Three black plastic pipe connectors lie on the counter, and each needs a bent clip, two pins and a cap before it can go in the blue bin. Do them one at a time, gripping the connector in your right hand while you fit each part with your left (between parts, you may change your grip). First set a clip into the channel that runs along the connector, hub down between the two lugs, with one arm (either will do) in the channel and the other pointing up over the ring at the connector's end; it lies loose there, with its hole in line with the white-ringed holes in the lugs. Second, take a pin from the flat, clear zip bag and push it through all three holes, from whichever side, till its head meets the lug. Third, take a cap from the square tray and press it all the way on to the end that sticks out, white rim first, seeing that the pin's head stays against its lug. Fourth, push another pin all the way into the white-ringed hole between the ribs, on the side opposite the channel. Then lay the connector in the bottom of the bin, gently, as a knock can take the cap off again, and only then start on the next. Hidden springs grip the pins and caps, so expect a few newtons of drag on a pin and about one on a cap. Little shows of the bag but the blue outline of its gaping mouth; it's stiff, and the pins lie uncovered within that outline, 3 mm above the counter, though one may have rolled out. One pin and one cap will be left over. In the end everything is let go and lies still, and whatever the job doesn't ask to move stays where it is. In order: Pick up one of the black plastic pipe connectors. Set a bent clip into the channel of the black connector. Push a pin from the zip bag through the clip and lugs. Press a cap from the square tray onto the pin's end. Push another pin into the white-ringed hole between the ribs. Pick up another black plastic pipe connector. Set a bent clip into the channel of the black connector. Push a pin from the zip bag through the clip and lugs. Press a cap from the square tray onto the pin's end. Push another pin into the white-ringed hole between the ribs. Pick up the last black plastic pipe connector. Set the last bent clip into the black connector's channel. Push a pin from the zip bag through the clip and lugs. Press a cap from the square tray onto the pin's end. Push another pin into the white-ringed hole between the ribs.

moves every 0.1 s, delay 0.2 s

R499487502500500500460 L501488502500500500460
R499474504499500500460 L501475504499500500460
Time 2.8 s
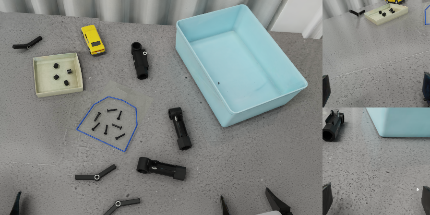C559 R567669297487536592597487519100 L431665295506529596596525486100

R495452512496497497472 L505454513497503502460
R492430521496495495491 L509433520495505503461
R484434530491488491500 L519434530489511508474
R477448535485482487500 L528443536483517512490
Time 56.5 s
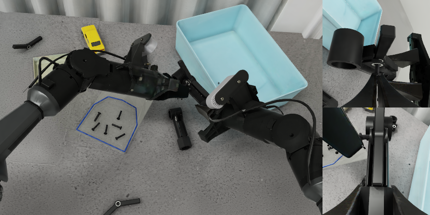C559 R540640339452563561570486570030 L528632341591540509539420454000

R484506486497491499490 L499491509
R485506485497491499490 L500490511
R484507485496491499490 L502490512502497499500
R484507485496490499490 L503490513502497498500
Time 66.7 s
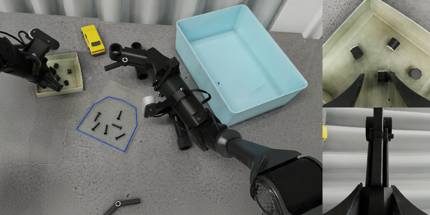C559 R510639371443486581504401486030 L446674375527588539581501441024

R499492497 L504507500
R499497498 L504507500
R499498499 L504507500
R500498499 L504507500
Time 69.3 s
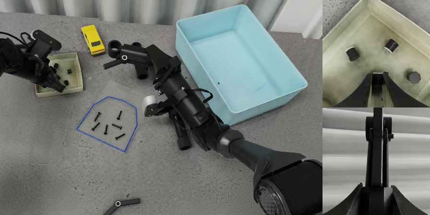C559 R509634369441482579506402482030 L447675375528588538582499443010

L511434492493477481492
L512438490492473478492
L513448489490471476492
L515455490488471474492
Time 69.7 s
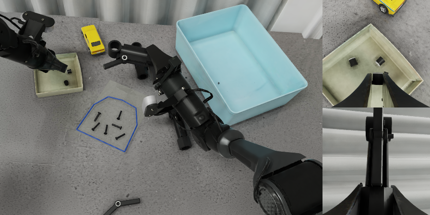C559 R509634369441482579506402482030 L450659375533586539590484460010

L517460490488471473492
L519461490487472472492
L521462490487473471492
L523463490486474471492
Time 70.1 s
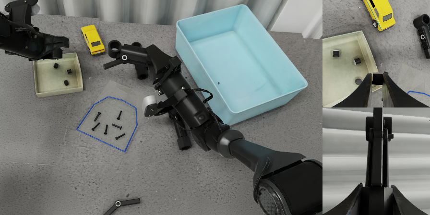C559 R509634369441482579506402482030 L455647373541581541590457496010

L525463489485474471492
L527463489484475471492
L529464488483476470492
L531465488483477470492
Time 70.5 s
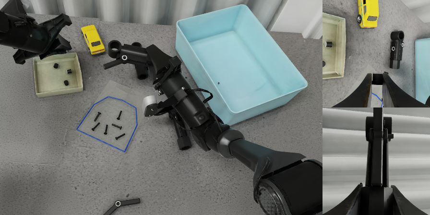C559 R509634369441482579506402482030 L461638371550574544569435531010

L533466487482478470492
L534466488481478470492
L535467488480479470492
L535467488479479469492
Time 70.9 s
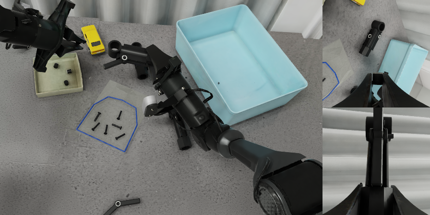C559 R509634369441482579506402482030 L471630368560567544535429561010

L536467487479480469492
L536467486478480469492
L535470485476482470492
L533474485474483470492
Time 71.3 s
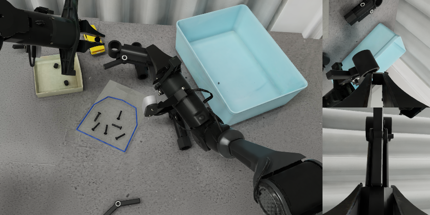C559 R509634369441482579506402482030 L483622364568558545497441581010

L529482487475485473492
L526488489477486476492
L516504496484491484492
L507518503491495491492
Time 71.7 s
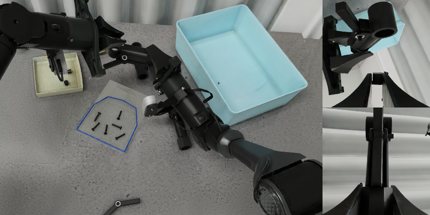C559 R509634369441482579506402482030 L494617360574551544467469589010

L501520506497498496492
L499517506
L498508505
L498502504
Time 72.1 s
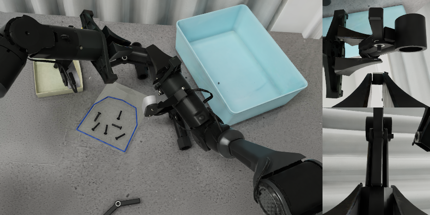C559 R509634369441482579506402482030 L496623360575549543460483590010

L499498503
L499497503
L499497502
L499497502
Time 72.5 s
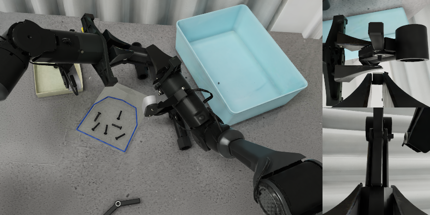C559 R509634369441482579506402482030 L497625360576549544460482590010

L498497503
L498497503
L499497502
L499497502
L499497502
L499497502
L499497502
L498497502
L498497503
L499498502
L499498502
L499498502
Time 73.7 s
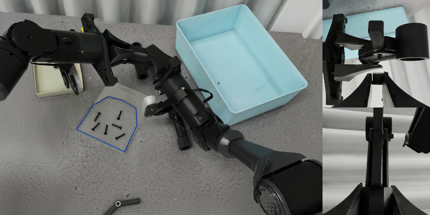C559 R509634369441482579506402482030 L497625360576548544460482590010

L499498502
L499498502
L499498502
L499498501
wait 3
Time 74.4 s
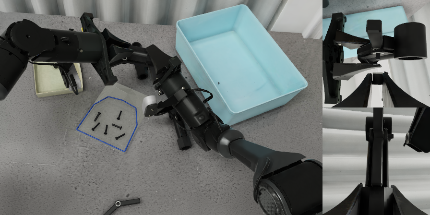C559 R509634369441482579506402482030 L496625360576548544459482590010

L500502501
L499504501
L499506501
L498509501
L498508501
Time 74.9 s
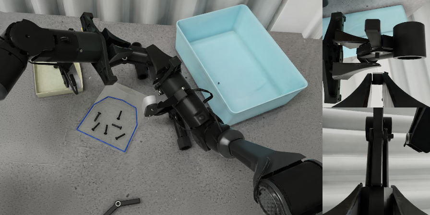C559 R509634369441482579506402482030 L496625361576547544459482590010

L499506500
L500504500
L500503499
L500502499
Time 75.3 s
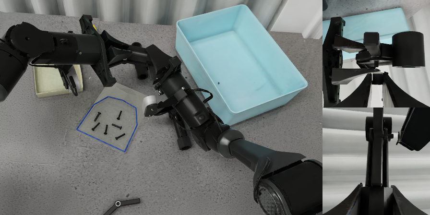C559 R509634369441482579506402482030 L496627361576547544459482589010

L500502499
hold
L500502499
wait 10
L500501500
L500502500
L500503500
L500503500
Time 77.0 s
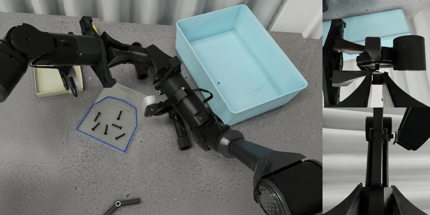C559 R509634369441482579506402482030 L496628361576547544459482590010

L500502501
L500502501
L500502501
L500502501
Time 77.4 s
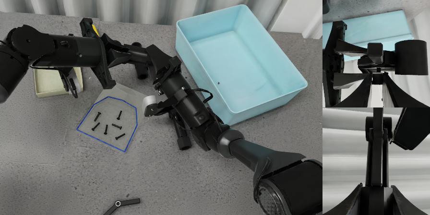C559 R509634369441482579506402482030 L496629361576548544460483590010

L500502501
hold
hold
hold
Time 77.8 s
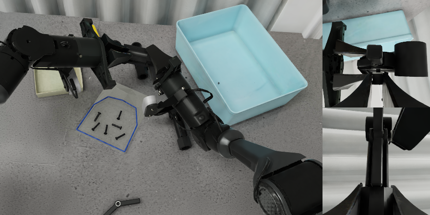C559 R509634369441482579506402482030 L496629361576547544459482590010

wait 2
L500503501
L500505501
L500508502
L500510502
L500512502
L500513502
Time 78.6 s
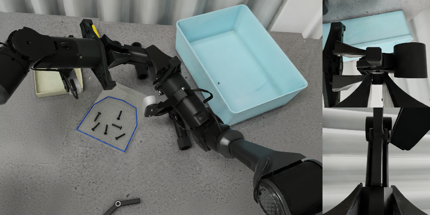C559 R510635369441483579505402482030 L496630361576547544459482589010

R499498500 L500512502
R499497500 L499512502
R499496500 L499511502
R499496499 L499511501
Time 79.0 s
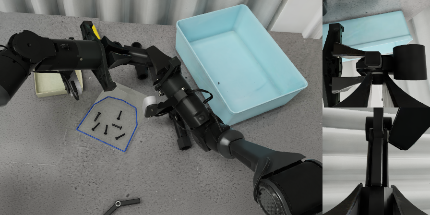C559 R510636369442484579504402483030 L496631361577546545459481589010

R499496499 L499507501
R499496499 L500503500
R499496499 L500501499
R499496499 L500498499
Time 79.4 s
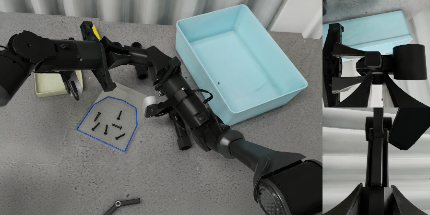C559 R510636369442484580504402483030 L496631361577545545459481589010

R499496499 L500498499
R499497500 L500498499
R499498500
hold
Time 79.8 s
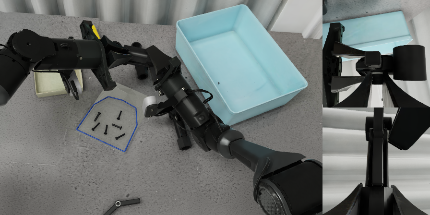C559 R510635369441483579505402482030 L496630361577546545458483589010

hold
hold
hold
hold
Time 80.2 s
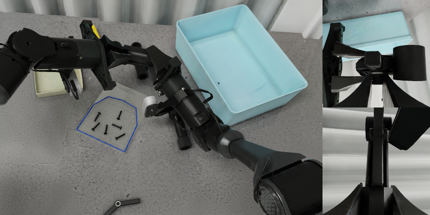C559 R510635369441483579505402482030 L496630361577547544459483589010

hold
hold
hold
L500501500500500500518
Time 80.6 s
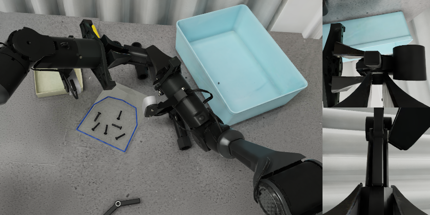C559 R509635369441482579505402482030 L496630361576547544459482590010

L500501500500500500518
L499491497500500500513
L495482496
L491467491503500501500
L488455484505502502500
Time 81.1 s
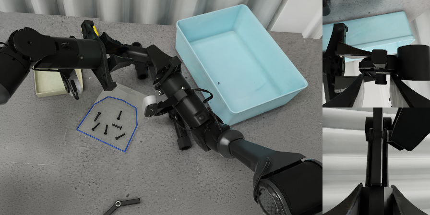C559 R510635369442482579506402482030 L496630361576548543460483590026

L483453480515507509500
L479457479524511515500
R502496496496497506490 L476466481530514520500
R504491492492495512490 L475472483533515523500
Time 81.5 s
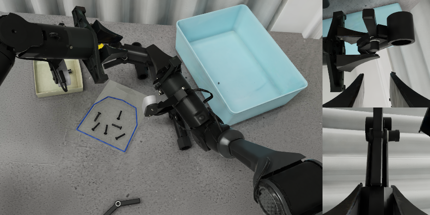C559 R510634369442482579506402482030 L492619358575549544464474590026

R508485485486490521490 L475475484534516525500
R513481480481488527490 L475476484534516526500
R515481477477485530490 L477481485534516526500
R515482475475484531490 L479485486533517527500
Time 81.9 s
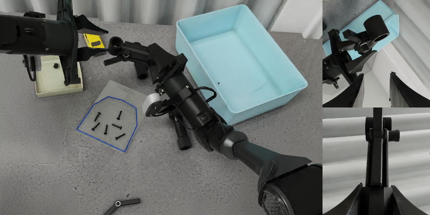C559 R510630367440480577522403492030 L484610352571552547490441580026

R514485474474484531490 L483493489531518528500
R514488474473484531490 L485501490529518529500
R514491474471484530490 L489509493527520530500
R513493474470484529490 L493515495526521531500
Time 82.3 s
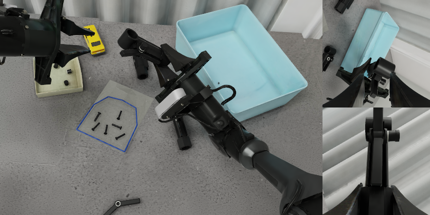C559 R514621358435476572553418521030 L478605347566555551525420554026

R513496474469484528490 L498522496524523531500
R513499475468484528490 L503528496522524531500
R512503476466484527490 L509534496521526530500
R512505477466485527490 L512538496520528530500
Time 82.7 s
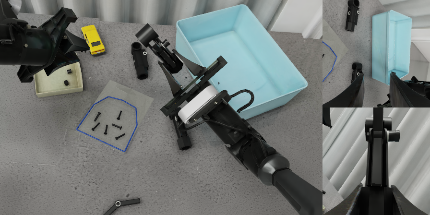C559 R517614347430474567569450553030 L476610344560563550560424524026

R512508478465485526490 L515542497519530529500
R511510479464486525490 L518545497518531528500
R511512479463486524490 L520551496517532528500
R511514480462487523490 L521557496516532527500
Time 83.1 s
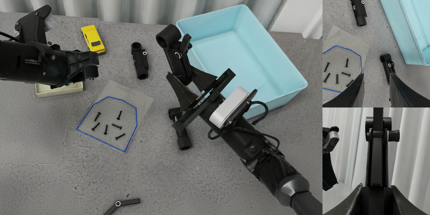C559 R520610336426473561565492575030 L480622340554573542583445488026

R510517483462488522490 L520561495515533527500
R510519486463490521490 L519563493515534526500
R509521492467492518490 L517564492514533523500
R509521496470494515490 L516565491513532521500
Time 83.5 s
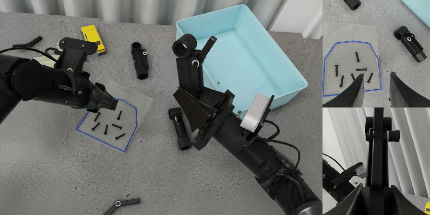C559 R522608325422474557547535581030 L486639336547582533583472451026

R508521501475497511490 L512560494510525516500
R507521505478499508490 L508554496509519513500
R507521511484502505490 L504542499507512508500
R507520515488504502490 L502533501505508506500
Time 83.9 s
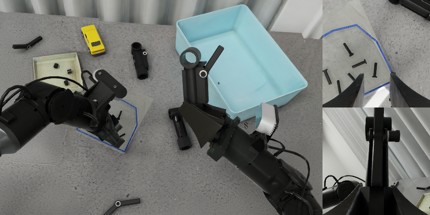C559 R523608318420474554530560574030 L491658332541587527566492425026

R507520518490505500490 L501520502504505504500
R507519519491506500490 L501512502503503503500
R507519519492506500490 L501507501503503502500
R507518519492506500490 L500506501502502502500
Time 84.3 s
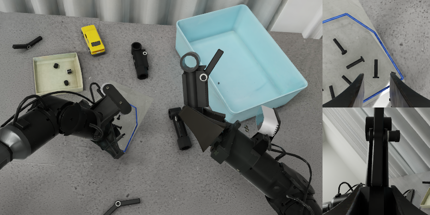C559 R523608316419475553526565571030 L491666331539588527561497421026

R507519519492506500490 L500507501502502502500
R507519519492506500490 L500506501502502502500
R507519520492506500490 L500506501502503502500
R507519519492506500490 L500506501502503502500
R507519519492506500490 L500506501502502502500
R507519520492506500490 L500506501502502502500
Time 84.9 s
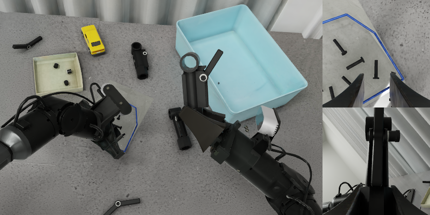C559 R523608316419475553526565571030 L491666331539588527561497421026

R507518519492506500490 L500506501502502502500
R507518519492506500490 L500506501502502502500
R507519520492506500490 L500506501502502502500
R507519520492506500490 L500506501502502502500
R507519519492506500490 L500506501502502502500
R507519519492506500490 L500506501502502502500
R507519520492506500490 L500506501501502502500
R507519520492506500490 L500504500
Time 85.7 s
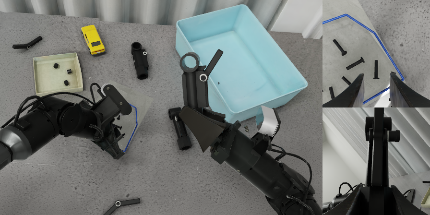C559 R523608316419475553526565571030 L491667331539588527561498421026

R507519519492506500490 L500502500
R507519519492506500490
R507519520492506500490
R507519520492506500490
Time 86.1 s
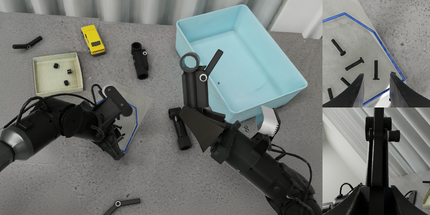C559 R523608316419475553526565571030 L492668331538588527560498420026

R507519519492506500490
R507519520492506500490
R507519520492506500490
R507519520492506500490
R507519519492506500490
R507519520492506500490 L500504501501500500495
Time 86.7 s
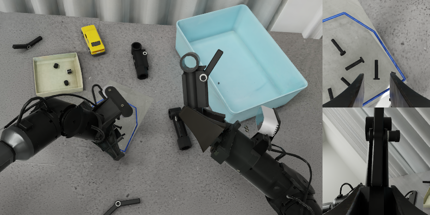C559 R523608316419475553526565571030 L491668331538589527560499420026

R507517518493506499490 L501508501501500500495
R506516518494506499490 L502514502
R506516518494506499490 L503517502
R506516517494506499490 L503516502
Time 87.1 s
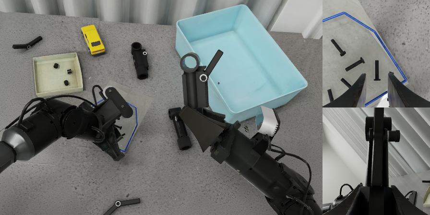C559 R523609316419475553526566570030 L492669332538588528559500420021

R506516517493505499490 L503514501
R506516517493505500490 L503509501
R506516517493505500490 L503507501
R505516517493505499490 L502503500
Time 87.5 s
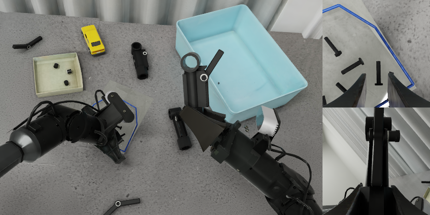C559 R523609317419475554527566570030 L492674332537589528559501419021

R505516517493505499490 L502501499
R505516517493505500490 L501501498
R505516516493505500490 L501501498
R505516516493505499490 L500501498
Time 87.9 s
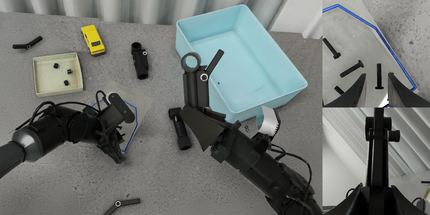C559 R523609317419475554527566570030 L492675333537588528559501419021

R505516516493505499490 L500501498
R505516516494505499490 L500501498
R505516516494505500490 L500501498
R505516516494504500490 L500501498
R505515515494504499490
R504515515494504499490
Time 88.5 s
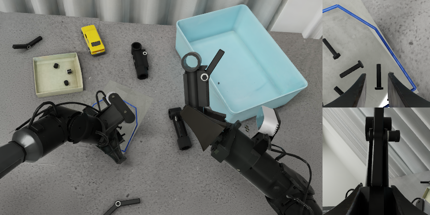C559 R524609317420476554527566570030 L493675333537588529559501419021

R504514515494504500490
R504514514494504500490
R504514514494504499490
R504515515494504499490
